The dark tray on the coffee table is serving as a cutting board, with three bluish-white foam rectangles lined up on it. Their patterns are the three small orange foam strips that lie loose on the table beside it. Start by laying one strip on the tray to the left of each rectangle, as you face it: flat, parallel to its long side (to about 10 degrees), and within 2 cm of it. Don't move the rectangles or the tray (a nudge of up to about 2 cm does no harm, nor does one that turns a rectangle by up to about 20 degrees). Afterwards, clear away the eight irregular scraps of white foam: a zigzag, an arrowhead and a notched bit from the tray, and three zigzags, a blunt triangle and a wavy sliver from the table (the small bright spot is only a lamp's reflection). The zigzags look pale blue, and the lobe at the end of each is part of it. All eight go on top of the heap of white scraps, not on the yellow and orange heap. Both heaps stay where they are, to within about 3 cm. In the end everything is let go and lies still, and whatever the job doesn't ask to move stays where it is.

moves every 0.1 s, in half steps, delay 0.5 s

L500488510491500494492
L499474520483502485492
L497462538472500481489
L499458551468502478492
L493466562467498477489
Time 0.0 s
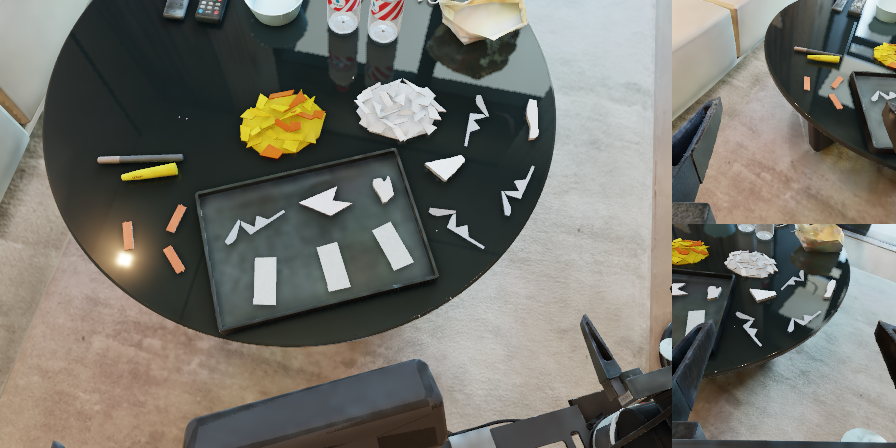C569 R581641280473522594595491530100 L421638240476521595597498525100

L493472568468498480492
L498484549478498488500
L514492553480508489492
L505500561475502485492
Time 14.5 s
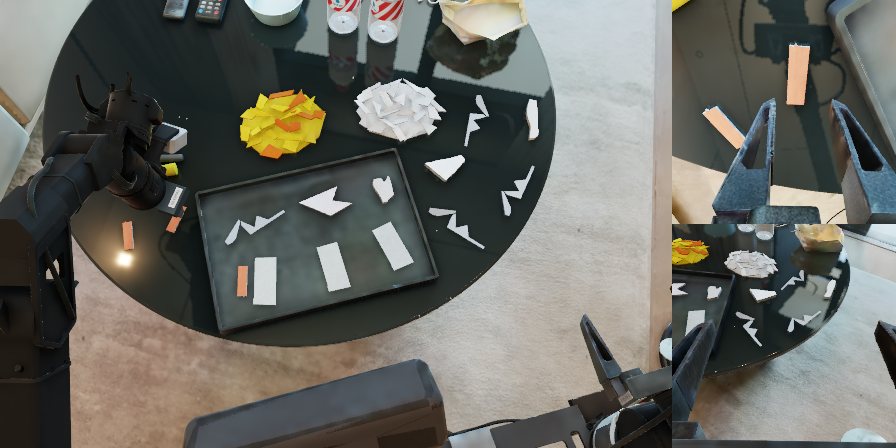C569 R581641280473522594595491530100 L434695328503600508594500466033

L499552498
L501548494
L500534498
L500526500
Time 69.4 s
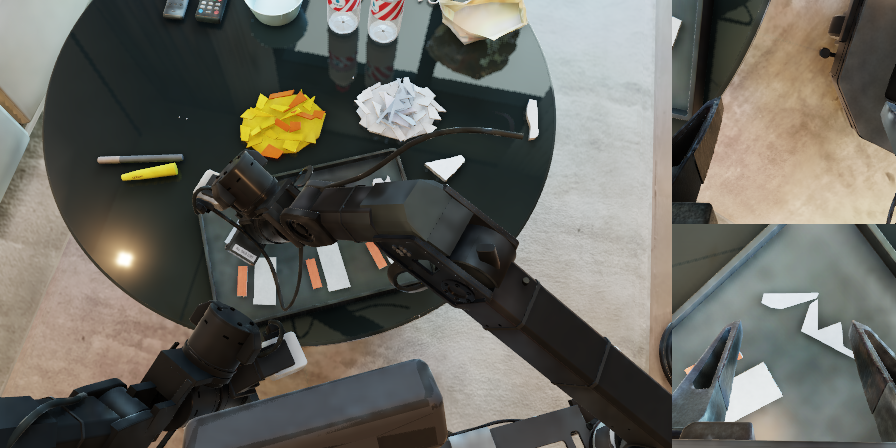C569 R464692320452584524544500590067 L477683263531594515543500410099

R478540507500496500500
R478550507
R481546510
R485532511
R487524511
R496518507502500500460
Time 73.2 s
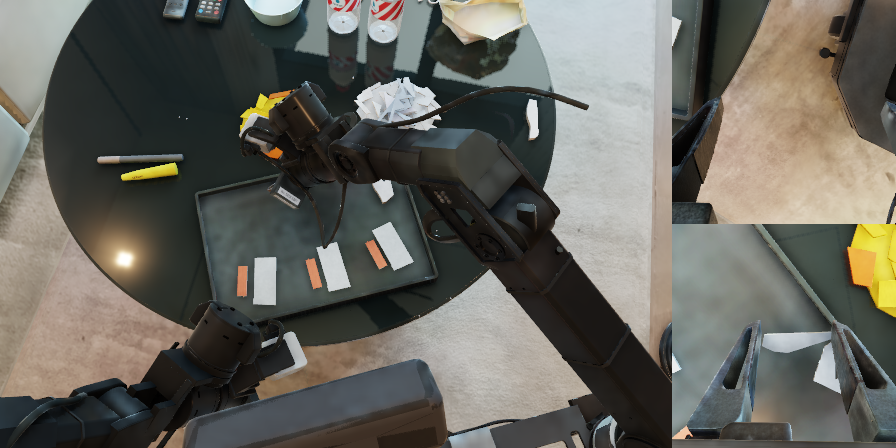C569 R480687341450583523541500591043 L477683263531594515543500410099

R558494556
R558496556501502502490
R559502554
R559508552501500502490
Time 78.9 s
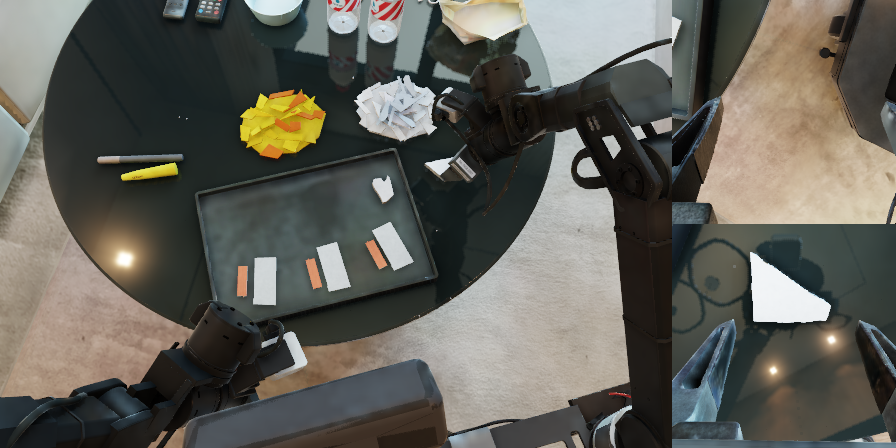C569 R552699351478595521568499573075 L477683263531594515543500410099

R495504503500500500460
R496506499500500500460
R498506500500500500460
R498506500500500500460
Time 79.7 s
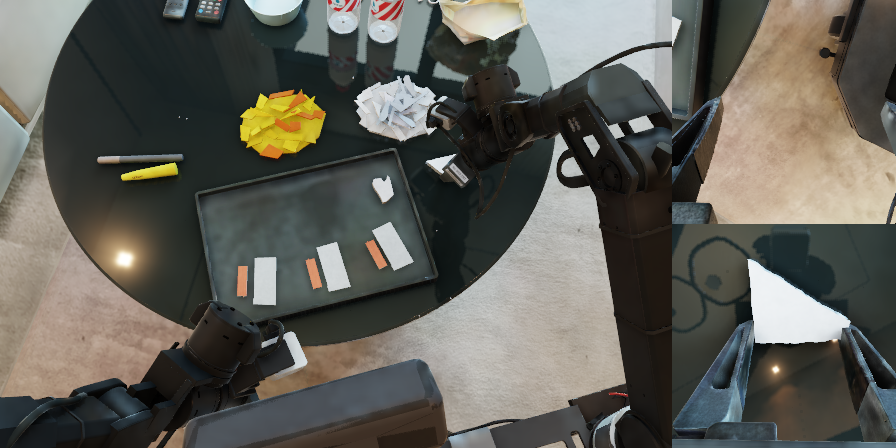C569 R552705353478595521569500573052 L477683263531594515543500410099

R494458509
R495480505
R495494503
R496496501
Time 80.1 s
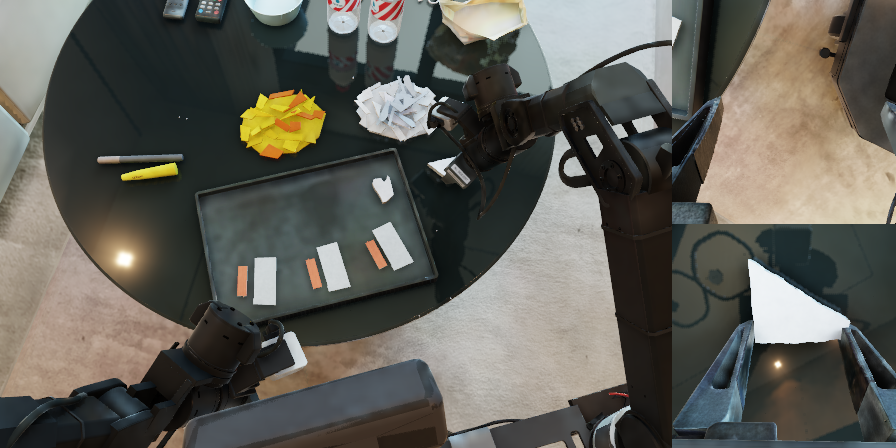C569 R552701351479596519569501572052 L477683263531594515543500410099

R496496501
R496496501
R498498501
hold
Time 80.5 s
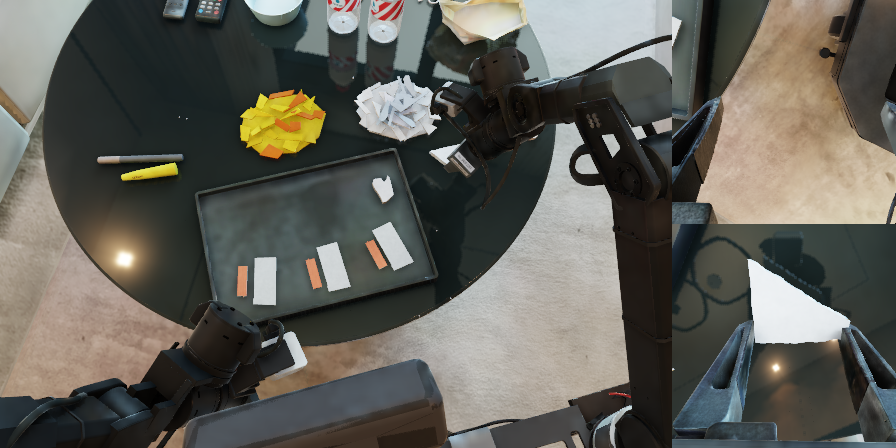C569 R552695352478595521569500572052 L477683263531594515543500410099

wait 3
R491490510501498502490
R485480519505496505490
R474472537508492508490
R466470543506492508490
R459474556508492508490
R455482557508490510490
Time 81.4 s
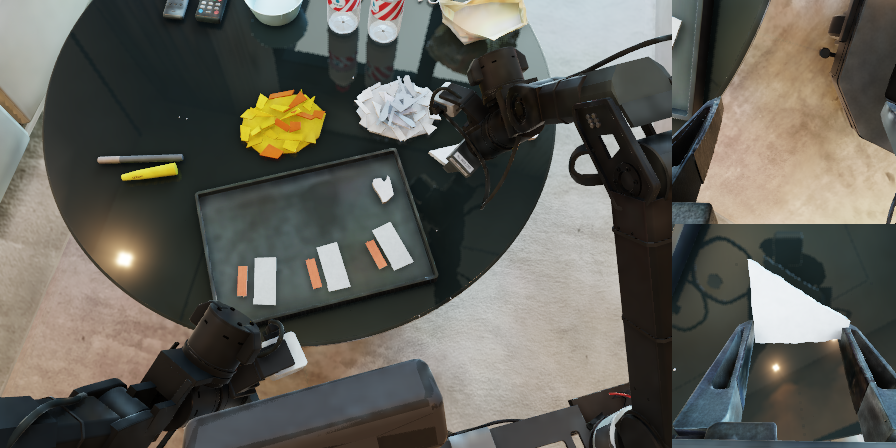C569 R551695352478595520569500573052 L477683263531594515543500410099

R454490561508490510490
R454496561506492508490
R457506557506492510490
R458514553508490510490
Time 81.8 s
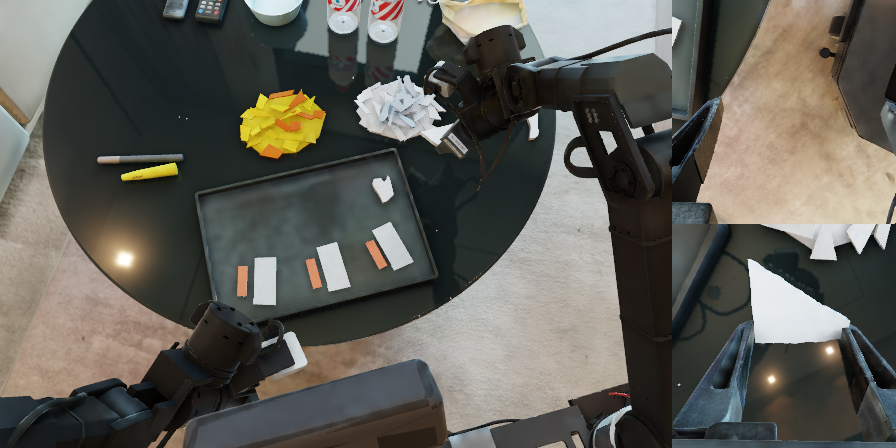C569 R545688361472593525565500576052 L477683263531594515543500410099

R472526538506492508490
R479532526504494507490
R491530510
R500526502
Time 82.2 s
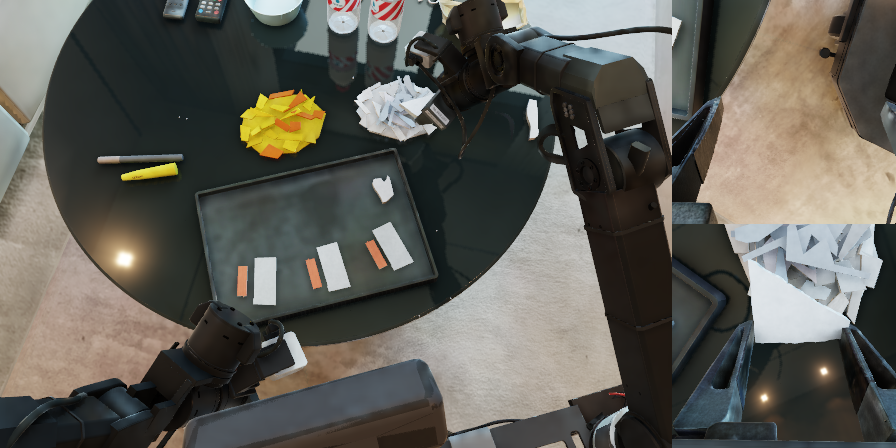C569 R538686371466590527562500579052 L477683263531594515543500410099

R500514500500498500514
R500510498498498500514
R500504498498500500512
R502500499
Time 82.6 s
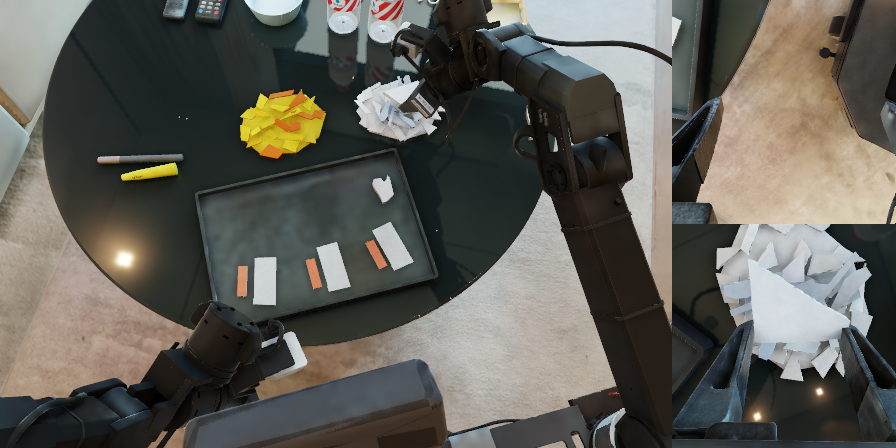C569 R532690378460587529558500581052 L477683263531594515543500410099

R502478499
R500460498
R497454489502490500500
R491462477504480501500
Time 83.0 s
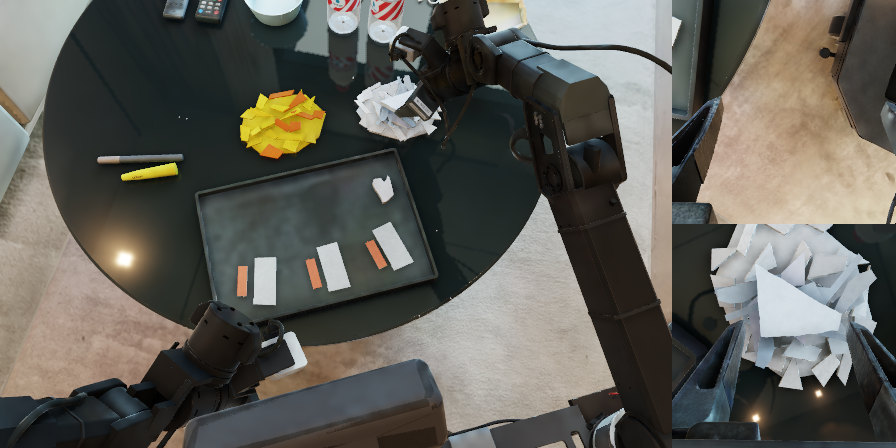C569 R532693379460587529558500582065 L477683263531594515543500410099

R490480456500474500500
R489494444496470499500
R489500437496470499500
R488502439496470499500
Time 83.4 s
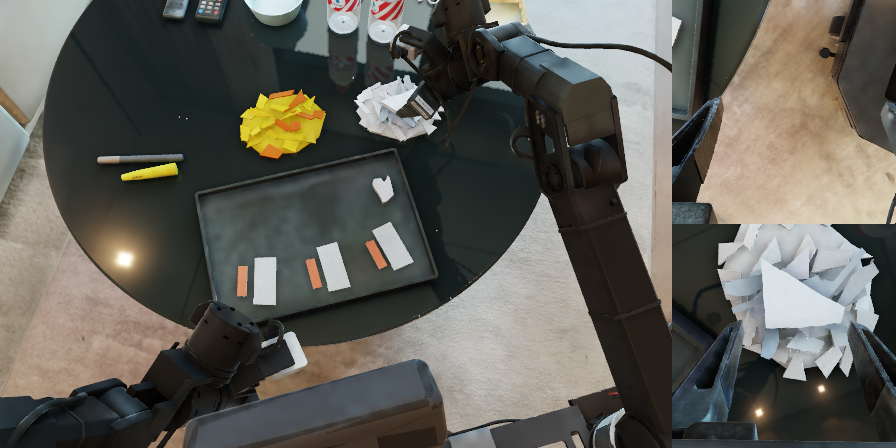C569 R532689378460588527557500582065 L477683263531594515543500410099

R488502439498468500500
R488506439498468500500
R490510440496470499500
R490512440496470499500
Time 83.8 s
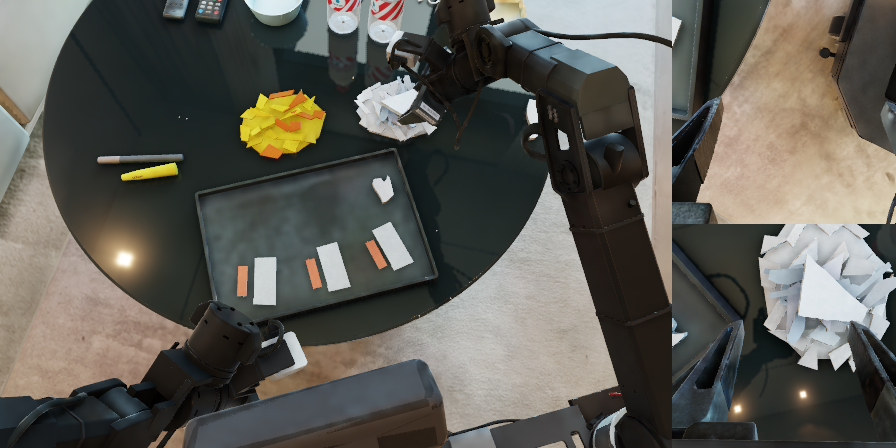C569 R530685370456587520540499591065 L477683263531594515543500410099

R489512444498470500500
R490514450498474500500
R493510463498480500500
R495510470498482500500
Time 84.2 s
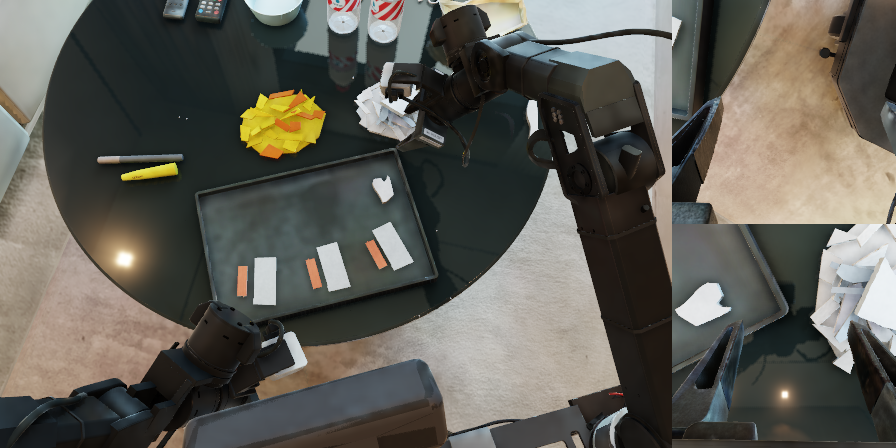C569 R528686359454588510519499598065 L477683263531594515543500410099

R496510474500484500500
R496510476498486500500
R497510479498488500500
R500506485498490501500
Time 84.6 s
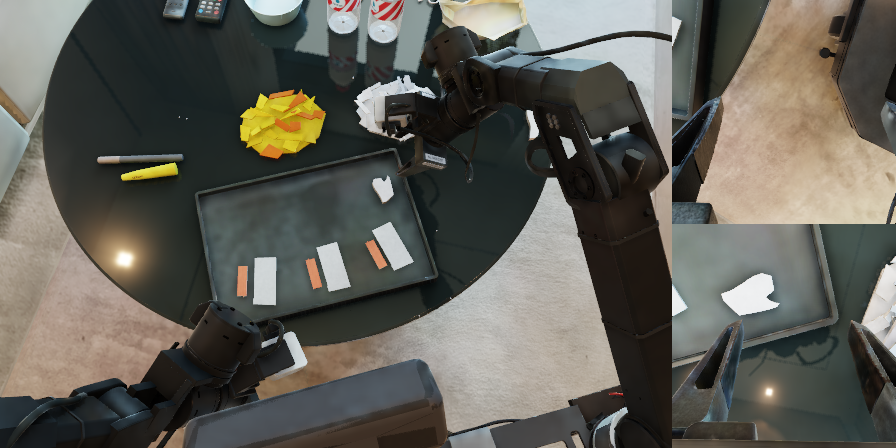C569 R525689348454589500498499600065 L477683263531594515543500410099

R500508485498490501500
R500510485498488500500
R498514483498486500500
R497512487498490500500
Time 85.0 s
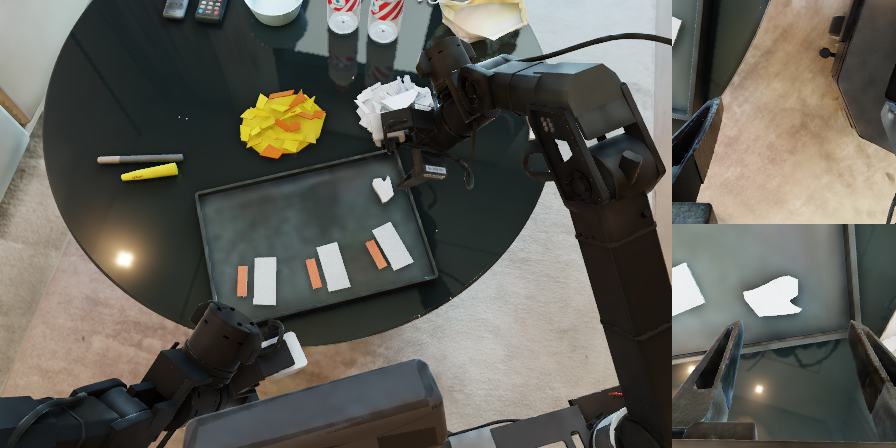C569 R525690345454589496489499599065 L477683263531594515543500410099

R498506493
hold
hold
hold
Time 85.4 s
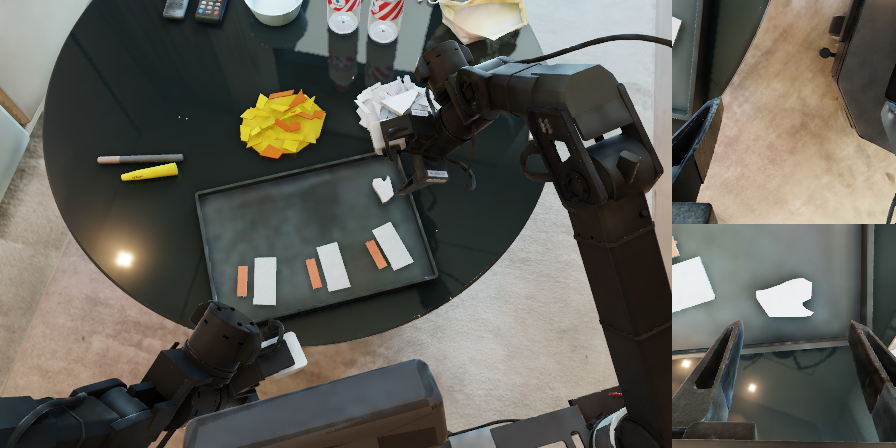C569 R524691343455589492481499598065 L477683263531594515543500410099

R488522497
R475544494
R474552489
R480546489
R491534496
R493528496
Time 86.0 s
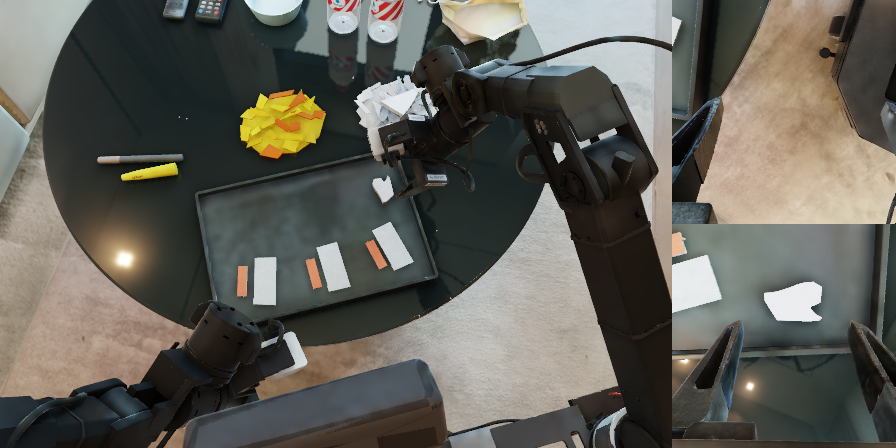C569 R524693342455589491478499598065 L477683263531594515543500410099

R499518498499500498460
R500512498500500500460
R502506499500502500460
R503506497499502498460
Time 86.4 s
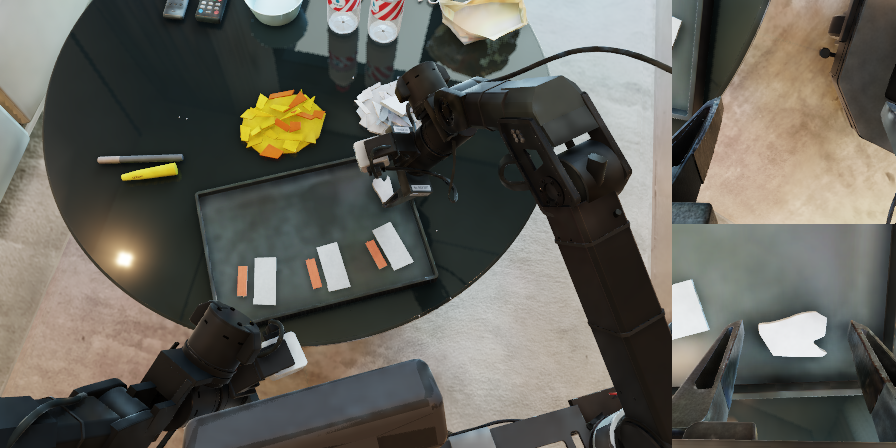C569 R519700341454588490477499597065 L477683263531594515543500410099

R503506497499500498460
R503506497499500498460
R505484497
R505460497
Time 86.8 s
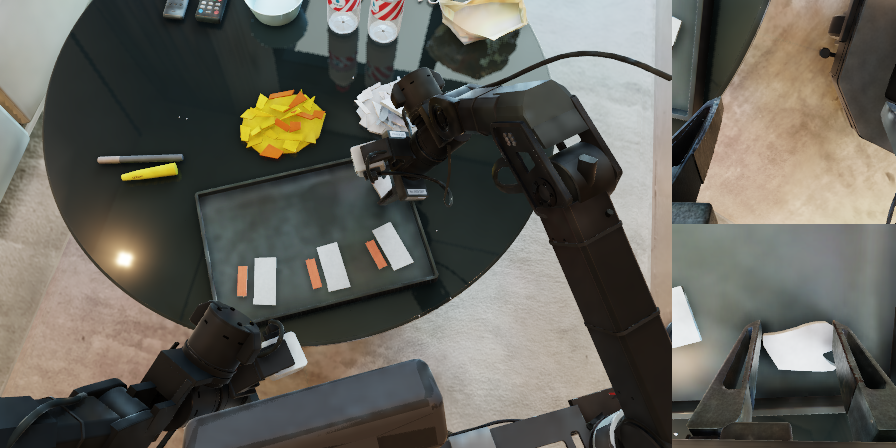C569 R518703341454588490477499597043 L477683263531594515543500410099

R500446500
R496436507
R496458507
R499482506
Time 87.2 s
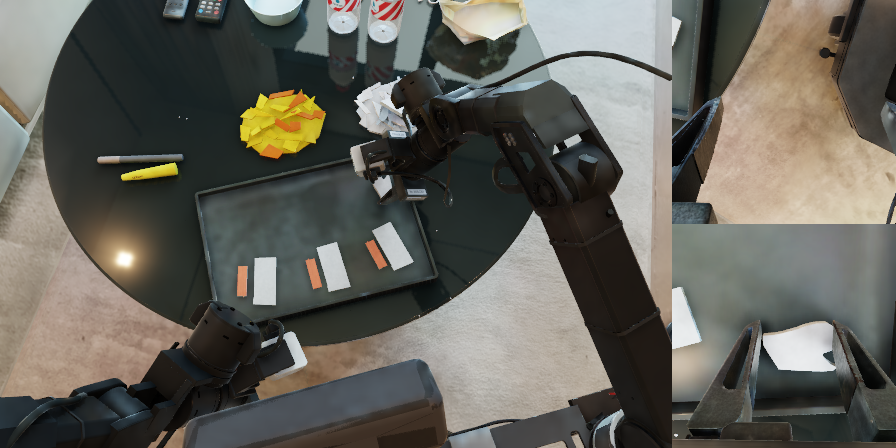C569 R518703340455589490478500598043 L477683263531594515543500410099

R499494504
hold
hold
R503490513501512502490
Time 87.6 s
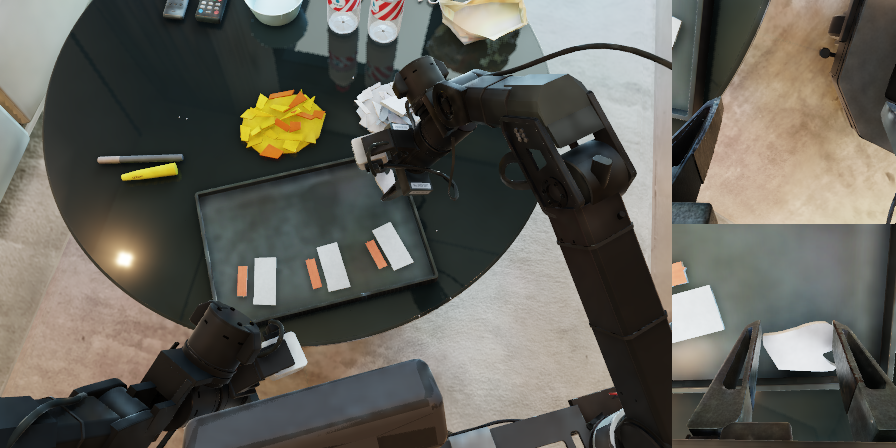C569 R519694340455589489478501597043 L477683263531594515543500410099

R505482522501522502490
R510474535501530502490
R513470549501536502490
R515472562503538503490
R514472567503536503490
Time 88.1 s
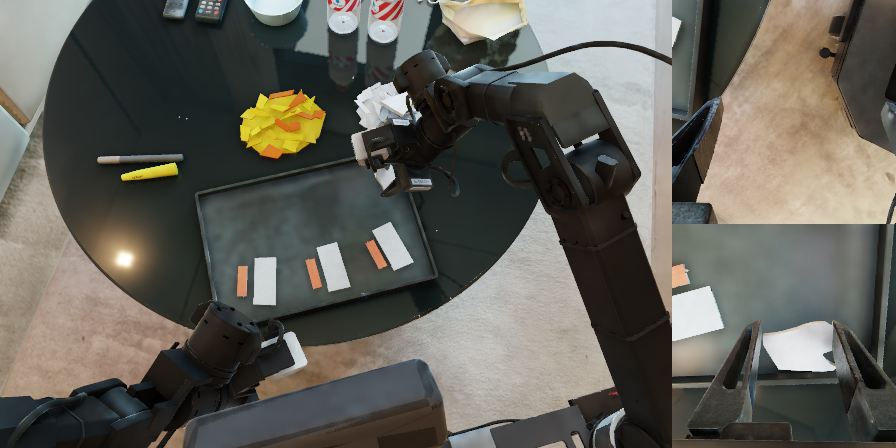C569 R518693340455589490479500598043 L477683263531594515543500410099

R515476570503536503490
R517482570503538503490
R518494566501538502490
R516496568501538502490
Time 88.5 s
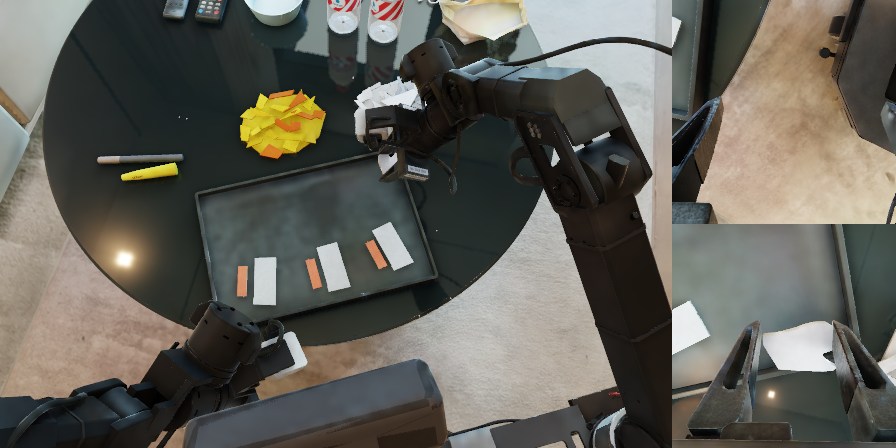C569 R520689348453588501504501600043 L477683263531594515543500410099

R516500568503538503490
R518502568503536503490
R517510564504536501490
R516514560504538501490
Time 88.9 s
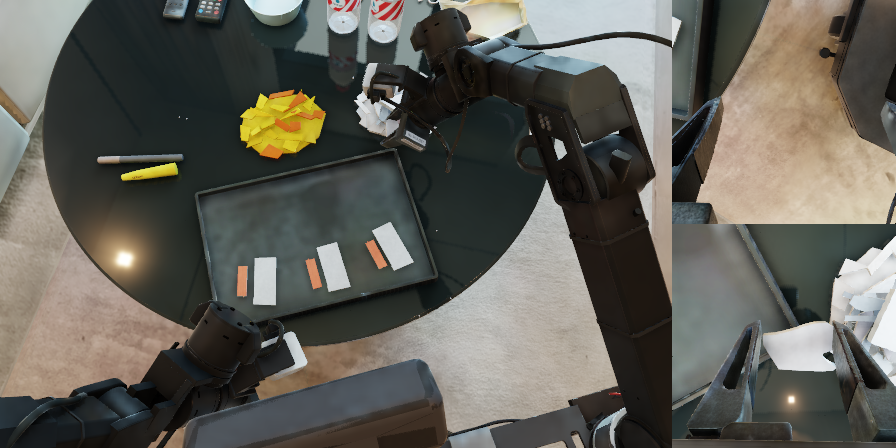C569 R522684361453587515531500595043 L477683263531594515543500410099

R510522542501532502490
R509526529502526500490
R508524517502514500490
R503520505
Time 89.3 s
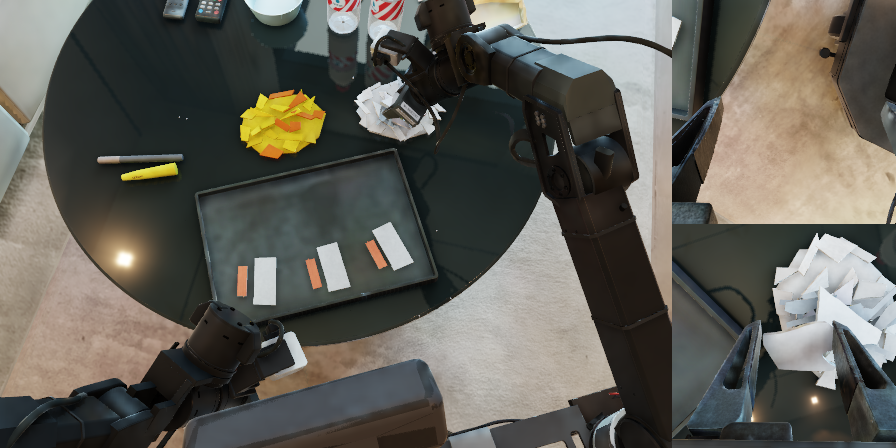C569 R524684373456586527552500585043 L477683263531594515543500410099

R502514499498502500514
R505512497498502500514
R504504499500500500512
R504498501
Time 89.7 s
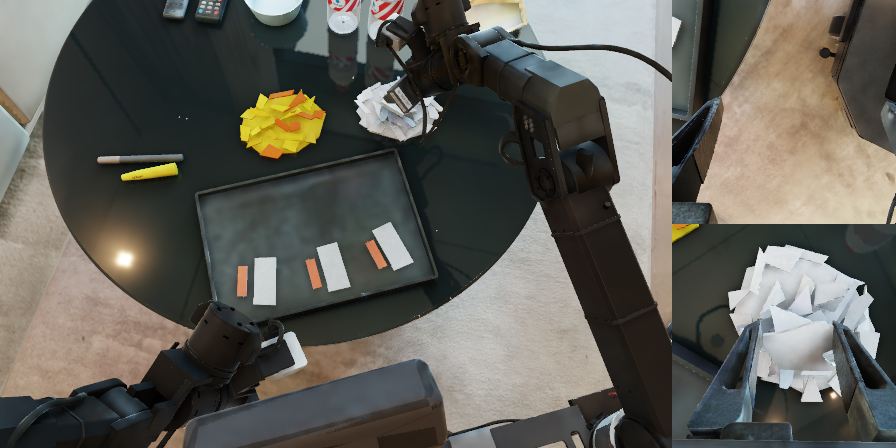C569 R526688380462585537569500572043 L477683263531594515543500410099

R502476500
R501454502
R530450503500512500500
R557458502500522498500
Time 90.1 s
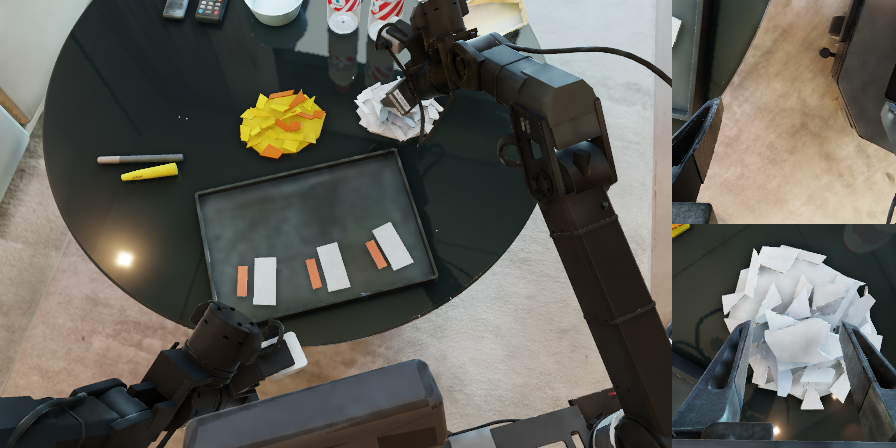C569 R526690380463585537570500571055 L477683263531594515543500410099

R552480497499516498500
R557496494497518497500
R568502492497524497500
R575506488495526497500
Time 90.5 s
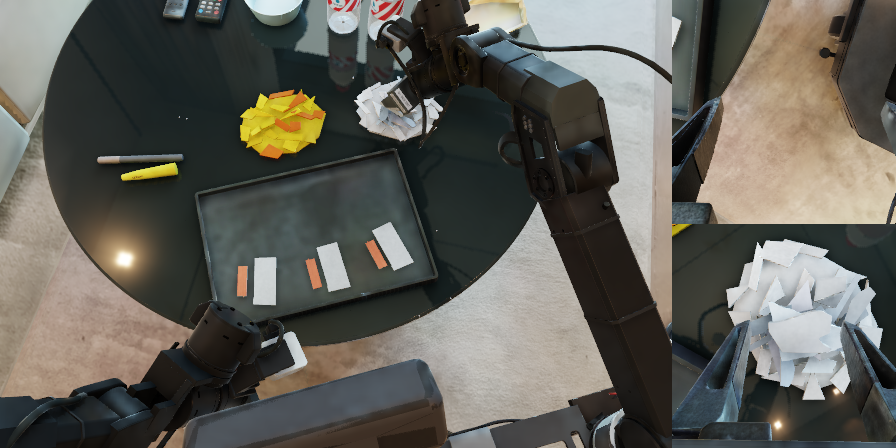C569 R527687380463586536571500571055 L477683263531594515543500410099

R582502494497528497492
R580504493497528497492
R575506490495526497495
R577510488494526499495
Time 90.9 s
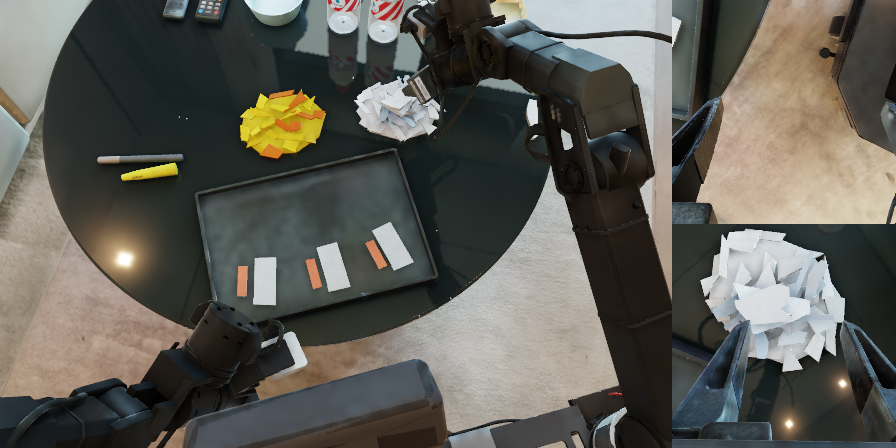C569 R538683379471587540581500559055 L477683263531594515543500410099

R579510491496528499495
R577512490497526497500
R575514490495526497495
R577516490494528499500
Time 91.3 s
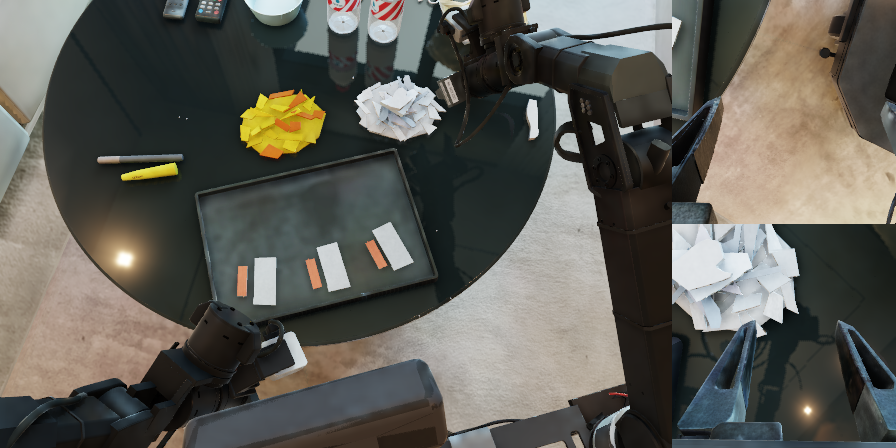C569 R551684378479588543590500544049 L477683263531594515543500410099

R574516492496526499500
R566516492496526499500
R554516491496524499500
R545514495496518499500
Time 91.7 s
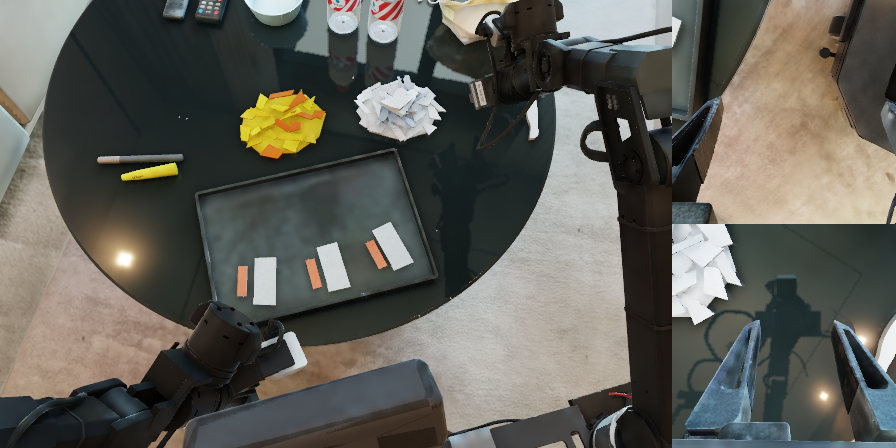C569 R565687376488589543596500528043 L477683263531594515543500410099

R536512495496516499500
R528510495496512499500
R522510495498510500500
R521508497498510500500
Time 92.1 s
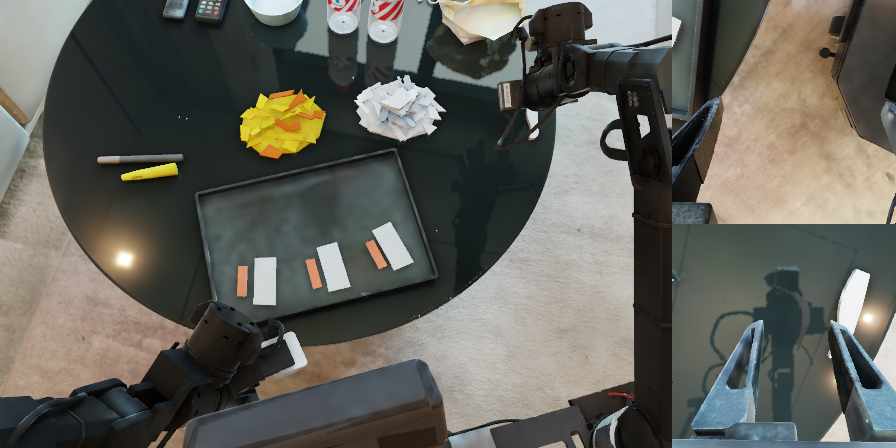C569 R579690375497591542600500508040 L477683263531594515543500410099

R521508497498510500500
R521510497498510501500
R519510497498510501500
R519510497498510500500
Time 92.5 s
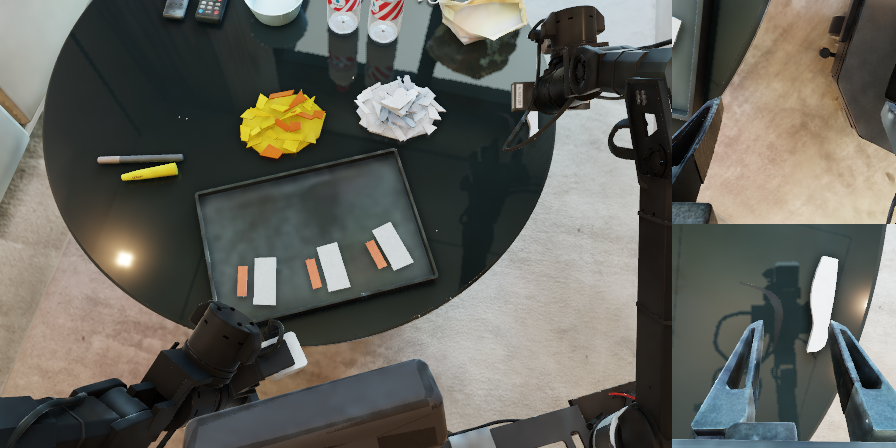C569 R583691374500591540600500500040 L477683263531594515543500410099

R513506499
R508502500
R506500501
R506500501
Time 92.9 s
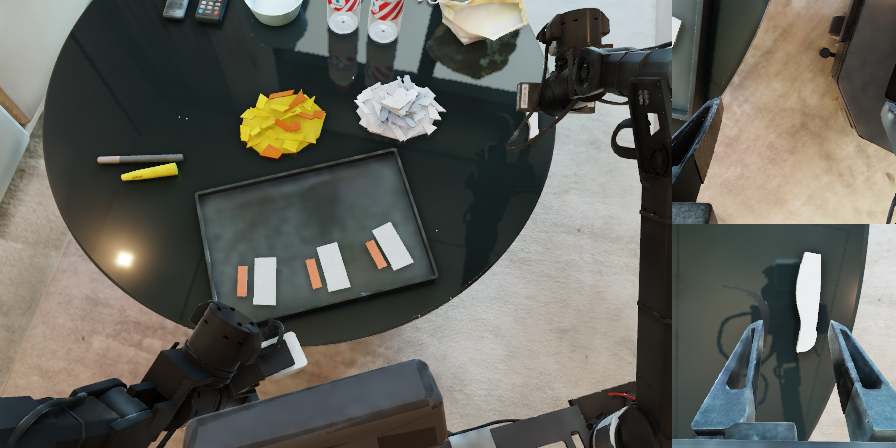C569 R586693374502592539600501494040 L477683263531594515543500410099

R506500501
R506500500
R504500501
hold
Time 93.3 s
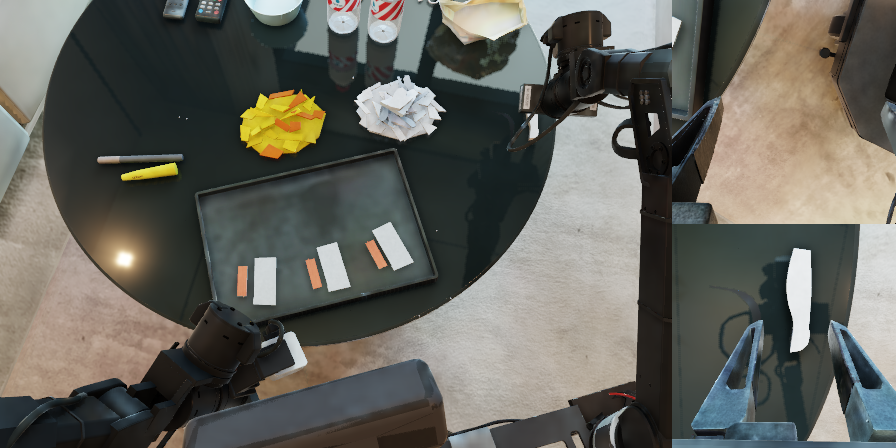C569 R588694374503592539600500491040 L477683263531594515543500410099

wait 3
R504522507
R506544516
R504552516
R501544513
R501530513
R499522512
